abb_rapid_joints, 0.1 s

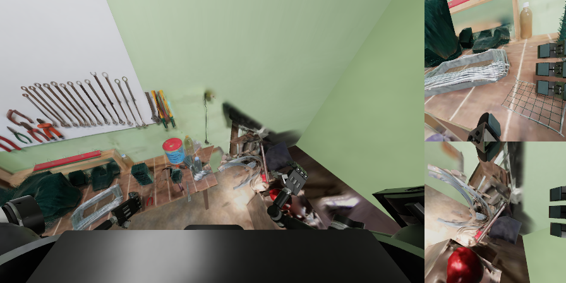R joints 105 -69 -125 -33 97 -92 -13, 524 -481 235, 61 19 -77, -19 98 9, 114, tips -112 -40 144, -161 -173 131, -137 -196 131, -110 -214 122. L joints -54 -74 -145 51 -119 -65 16, 329 655 40, 14 88 -45, 99 -10 12, 92, tips -112 51 140, -140 150 135, -118 175 136, -91 193 128. Torso joints 164. Base. Camera 40 2 991, 73 1 -68, 0 -100 -1
T_ROB_R: MoveAbsJ [104.7,-69.1,-125.3,-33.2,96.5,-91.7,-13.2], vmax, fine, tool0;
T_ROB_R: g_MoveTo 114.0;
T_ROB_R: Set_thumb [-111.7,-40.4,144.3];
T_ROB_R: Set_index [-160.8,-172.9,130.9];
T_ROB_R: Set_middle [-136.6,-196.2,130.6];
T_ROB_R: Set_ring [-109.6,-214.4,122.3];
T_ROB_L: MoveAbsJ [-54.1,-73.7,-145.2,50.8,-119.4,-65.4,16.4], vmax, fine, tool0;
T_ROB_L: g_MoveTo 92.1;
T_ROB_L: Set_thumb [-111.9,50.7,140.0];
T_ROB_L: Set_index [-139.8,150.1,134.6];
T_ROB_L: Set_middle [-117.8,174.8,136.2];
T_ROB_L: Set_ring [-91.5,192.6,128.3];
Set_torso [164.0];
Set_base [0.0,0.0,0.0];

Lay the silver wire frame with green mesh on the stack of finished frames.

T_ROB_R: Set_index [-160.7,-172.8,131.0];
T_ROB_R: Set_ring [-108.9,-213.5,122.7];
T_ROB_L: MoveAbsJ [-53.2,-74.8,-145.4,51.6,-119.7,-65.8,17.0], vmax, fine, tool0;
T_ROB_L: g_MoveTo 92.0;
T_ROB_L: Set_thumb [-111.7,50.2,140.3];
T_ROB_L: Set_index [-140.0,150.4,134.8];
